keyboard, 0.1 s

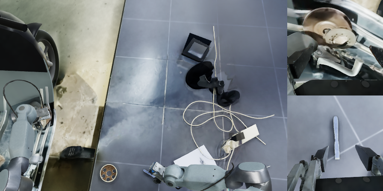R 49 1419 189, -24 96 15, 54 0 84, 56. L -652 1302 491, -21 94 26, 31 31 -90, 101. Camera 1670, -2 89 45, 100 2 0

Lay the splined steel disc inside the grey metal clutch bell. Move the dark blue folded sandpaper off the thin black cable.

L> a1 x1
